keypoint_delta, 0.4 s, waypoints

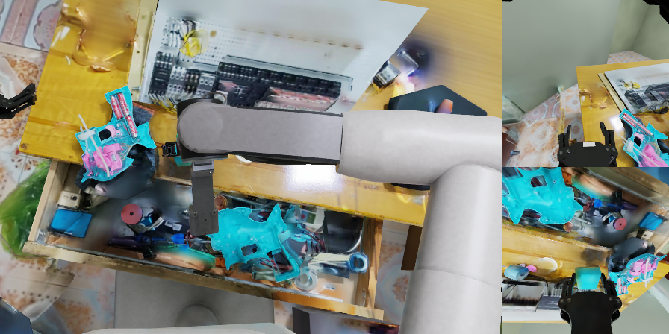R -18 782 216, -8 98 19, -99 -6 -10, 58. L -326 726 306, 21 57 79, 96 1 -27, 70. Camera 966, 12 97 23, 99 -12 0

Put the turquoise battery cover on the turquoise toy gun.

R379481465448495532479490479
